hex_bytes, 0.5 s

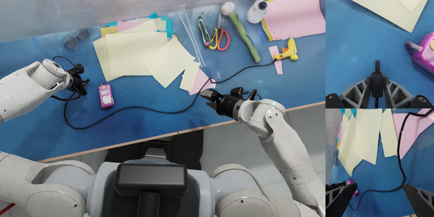R 184 777 137, -59 71 38, 59 70 -40, 74. L -343 896 228, 14 98 15, 72 0 -69, 14. Camera 929, 3 99 13, 100 -3 0

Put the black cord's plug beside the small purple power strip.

800800800800800800185756AA78417917F59F4FFF
